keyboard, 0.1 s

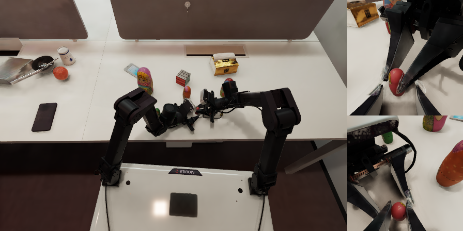R 131 830 530, -84 53 9, 11 2 99, 17. L 121 853 522, 82 31 48, 50 0 -87, 47. Camera 866, 1 86 51, 100 -1 0

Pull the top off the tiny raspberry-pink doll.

R> x13 L> d2 w1 x1
